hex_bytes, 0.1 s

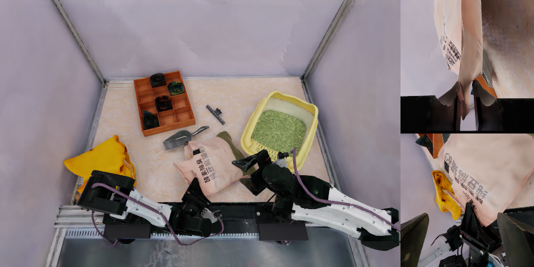R 123 776 288, -48 56 67, 36 83 -43, 89. L -45 873 273, 41 34 84, -33 92 -21, 11. Camera 970, -3 87 50, 100 3 0

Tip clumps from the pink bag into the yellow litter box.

8008008008008008000007E47CF7A37E7824756FFF
